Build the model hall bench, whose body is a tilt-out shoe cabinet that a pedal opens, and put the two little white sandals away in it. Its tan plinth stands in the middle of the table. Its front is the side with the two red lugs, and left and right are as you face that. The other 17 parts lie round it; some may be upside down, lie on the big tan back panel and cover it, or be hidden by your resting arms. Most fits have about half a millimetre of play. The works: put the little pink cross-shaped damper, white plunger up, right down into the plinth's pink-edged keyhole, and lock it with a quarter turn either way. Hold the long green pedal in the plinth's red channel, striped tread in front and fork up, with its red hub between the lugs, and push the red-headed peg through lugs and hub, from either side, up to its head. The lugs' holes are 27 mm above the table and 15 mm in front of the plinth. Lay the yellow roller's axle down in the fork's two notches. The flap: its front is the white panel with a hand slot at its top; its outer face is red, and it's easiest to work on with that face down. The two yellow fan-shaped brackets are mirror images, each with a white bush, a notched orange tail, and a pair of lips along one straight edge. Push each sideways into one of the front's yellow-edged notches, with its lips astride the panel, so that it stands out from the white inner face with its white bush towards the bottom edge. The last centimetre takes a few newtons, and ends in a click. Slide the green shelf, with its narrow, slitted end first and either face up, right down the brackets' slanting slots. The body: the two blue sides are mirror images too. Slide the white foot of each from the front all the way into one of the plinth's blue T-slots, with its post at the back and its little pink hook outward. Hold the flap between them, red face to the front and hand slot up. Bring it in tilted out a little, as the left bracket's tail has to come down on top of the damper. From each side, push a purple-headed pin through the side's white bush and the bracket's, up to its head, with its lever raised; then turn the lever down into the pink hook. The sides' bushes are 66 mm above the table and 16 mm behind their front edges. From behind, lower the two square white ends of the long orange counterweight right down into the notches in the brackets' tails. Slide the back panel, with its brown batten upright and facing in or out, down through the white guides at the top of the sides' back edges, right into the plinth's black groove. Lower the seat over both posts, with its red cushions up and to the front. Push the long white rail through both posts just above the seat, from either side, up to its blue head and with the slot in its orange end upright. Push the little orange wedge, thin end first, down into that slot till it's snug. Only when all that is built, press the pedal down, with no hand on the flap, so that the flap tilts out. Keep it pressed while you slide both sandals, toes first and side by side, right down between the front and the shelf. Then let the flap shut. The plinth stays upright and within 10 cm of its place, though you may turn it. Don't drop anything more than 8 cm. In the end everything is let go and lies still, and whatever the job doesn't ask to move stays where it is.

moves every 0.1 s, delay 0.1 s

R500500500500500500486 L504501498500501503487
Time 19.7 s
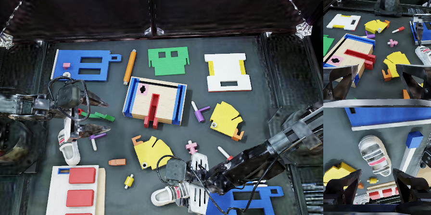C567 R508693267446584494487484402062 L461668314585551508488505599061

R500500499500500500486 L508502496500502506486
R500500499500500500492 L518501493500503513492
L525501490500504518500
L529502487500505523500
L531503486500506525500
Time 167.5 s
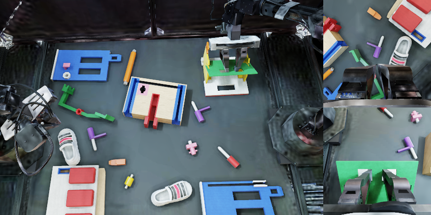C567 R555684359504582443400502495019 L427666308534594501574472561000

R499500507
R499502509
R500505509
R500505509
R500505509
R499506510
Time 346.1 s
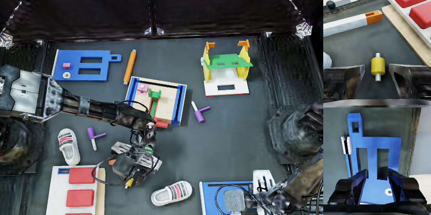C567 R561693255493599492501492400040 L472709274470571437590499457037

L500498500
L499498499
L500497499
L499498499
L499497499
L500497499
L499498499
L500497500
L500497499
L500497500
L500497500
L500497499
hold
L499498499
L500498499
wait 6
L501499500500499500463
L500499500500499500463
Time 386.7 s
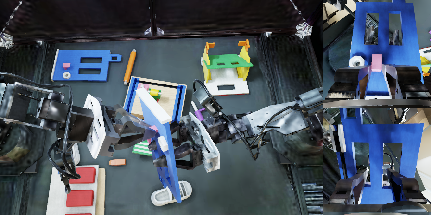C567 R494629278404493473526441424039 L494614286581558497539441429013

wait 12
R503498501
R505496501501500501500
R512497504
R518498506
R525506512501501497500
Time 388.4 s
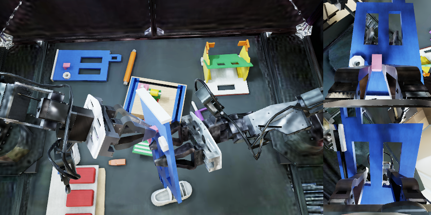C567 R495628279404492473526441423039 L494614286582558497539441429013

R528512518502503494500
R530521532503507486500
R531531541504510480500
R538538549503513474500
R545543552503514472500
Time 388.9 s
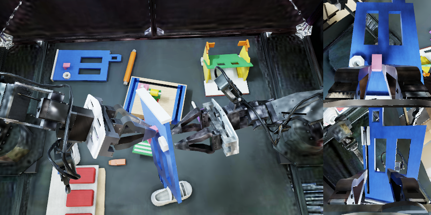C567 R507634290402509481510441420039 L494614286582558497539441429013

R552545551502515470500
R555543550502516470500
R558543547500517469500
R561543545498518468500
R563538542496519468500
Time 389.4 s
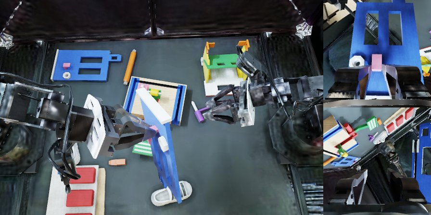C567 R528649312413549504467448421039 L494614286582558497539441429013

R563534540494520469500
R563530536492521468500
R562525532490522469500
R559521523488521471500
R555517516487520473500
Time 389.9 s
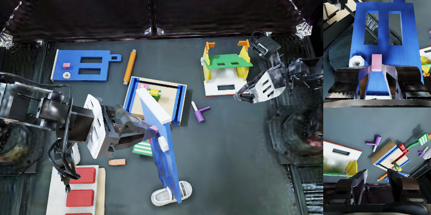C567 R555662329449584520424467444039 L494614286582558497539441429013

R540511508489514480500
R527508504492509486500
R514506500496504493500
R508508498497502496500
R504507498498501497500
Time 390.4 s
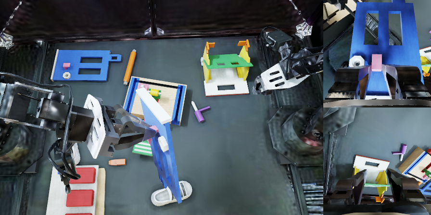C567 R569665333472594517410480461039 L494614286582558497539441429013

R504507498498501497500
R504507498498500497500
R504507498498500497500
R504507498498500497500
R504506499
R503506499
R503506498
R503506498
R503506498
R503506498
R503506498
R503507498
R503506498
R503506499
R503506499
R503506498
R503506498
R503506498
R503506498
R503506498
R503506498
R503506498
R503506499
R503507498
R502506498
R502505499
R502505499
R503505499 L504505500497498502490
R502505499 L509510500493496504490
R502505498 L520526502485491510490
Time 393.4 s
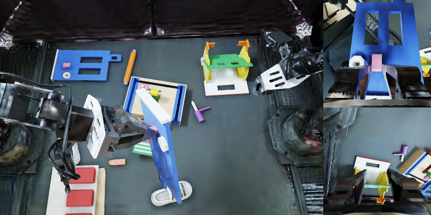C567 R569666333473595517410480462039 L495614285581558496540440431013

R503505499 L530539507479485514490
R503505499 L536550511474480517490
R503505499 L539555511471478518490
R502505498 L540557509470477518490
R502504499 L540557509470477518490
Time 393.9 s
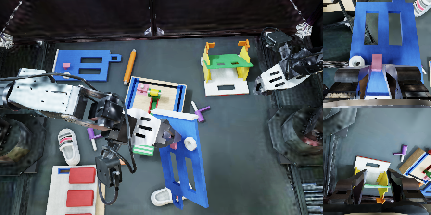C567 R569666333473595517410481462039 L507634287569572491567433468013

R502504499 L540555508470476516490
R502505499 L539557509469475516490
R502504499 L538555508469475516490
R502504499 L539554510470475516490
R501504499 L538554509470475515490
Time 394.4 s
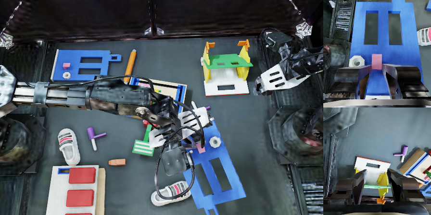C567 R569666333473595516410481462039 L524661291555581479583451526013

R501504499 L537555509470475515490
R501504499 L533552507472476514490
R501503499 L529549507474477514490
R501504499 L520534505480484510490
R501503499 L513520504486489506490
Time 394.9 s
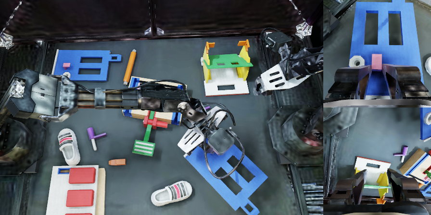C567 R569666333473595516410481462039 L537685294548581465573487567013

R501503500 L507506503493494502490
L503499503497497500490
L503493503
L502492503
L501493502
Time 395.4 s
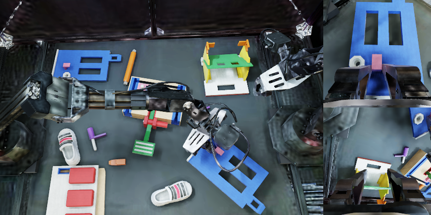C567 R570667333474595516409482462039 L540693295546579461566498575013

L501494503
L501493503
L501493503
L501493502
L501493503
L501493503
L501493503
L501493502
L501493503
L500495501
L500493502
L500493502
L501493501
L500495501
L500494502
L500494501
L500495501
L500495501
L500493501
L501494501
L501494501
L501493501
L500503501499500500490
L499512502499501502490
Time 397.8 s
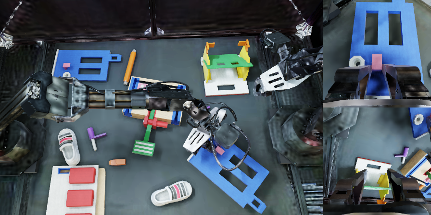C567 R570667333474595516409482462039 L540693295547579460566499575013

L499521502
L499522502
L501512502
L499512501
L498515501
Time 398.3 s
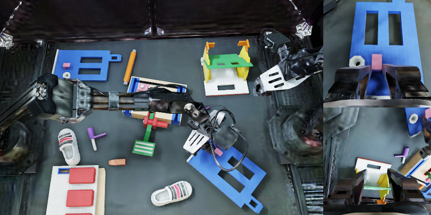C567 R570667333474595516409482462039 L540699295546579460566500575013

L498512501
L497512501
L498510501
L497510501
L497508501
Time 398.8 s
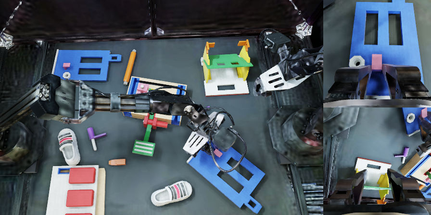C567 R570667333474595516409482462039 L540702295546579460566500575013

L498506501
L498501501
L499496500501500500490
L499496500
L499497500
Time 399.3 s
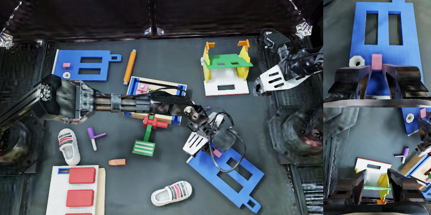C567 R570667333474595516409482462039 L540704295546579460566500575013

L499496499
L499496498
L499496499
L499495498
L499495498
L499495498
L499495499
L500494499
L500495499
L499496499
L500496499
L500495498
L501494498
L500496498
L501495499
L501495499
L501496499
L501495499
L501496499
L501495499
L501495499
L501494499
L501494498
L500498498
L500503499500501500490
L500503498
L499504497
L500503498
L500505499
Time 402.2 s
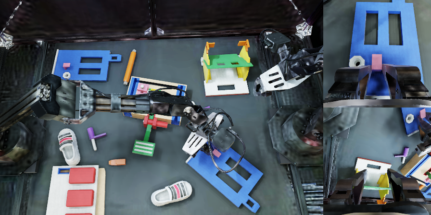C567 R570667333474595516409482462039 L540704296545580460566500575013

L500502499
L501497499
L501497499
L501498499
L502497499
L502497499
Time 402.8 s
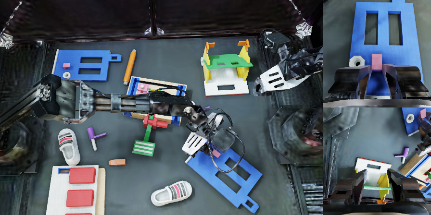C567 R570667333474595516409482462039 L539704295544580460566501575013

L502498500
L503497500
L503497499
L503498500
L503498499
L502498500
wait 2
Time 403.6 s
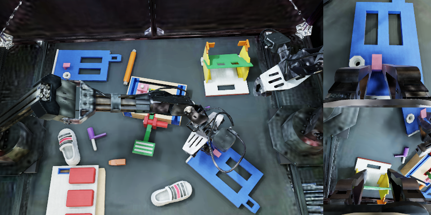C567 R570667333474595516409482462039 L540703295545580460566500575013

hold
L500506500
L498510499
L497513499500500501490
L496514499
L496513499
L495514499
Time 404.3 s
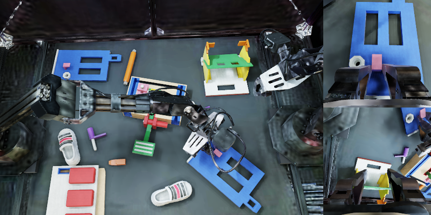C567 R570667333474595516409482462039 L540703296546579460566499575013

L497507499
L498502500500500501490
L498502499
L499503499
L499503499
L499503500
L499503500
L498503500
L499503500
L499502500
L499502500
L499502500
L499502499
L499502500
L499503500
L499502500
L499503500
L499502500
L499503500
L499502500
L498503499
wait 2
L499502499
hold
L499502500
L499502500
L500497500500500500516
L502491500500500498516
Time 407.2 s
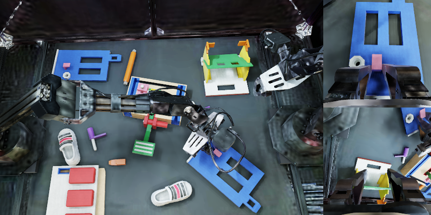C567 R570667333474595516409482462039 L540704296546579460566499575014

L502492500500500499513
L502492499
L501493500
L502492500
L502493500
L502492499
L502493499
L502494500
L502492499
L503491500
L502493499
L502491500
L502492500
L502493500
L502492500
L502492499
L502493500
L502493500
L503492500
L502492499
L502493500
L502492500
L502493500
L502493499
L502492500
R500501496502495500489 L499494501
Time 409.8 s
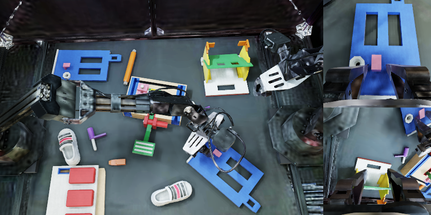C567 R570667333474595516409482462039 L540704296546580460566499575028

R500502494503491499489 L496494503500500500500
R497505489506480497494 L490485508
R495506487508473496500 L485479512501501501500
R492508484510466495500 L474467524504500502500
R492510483511463494500 L464461535507499504500
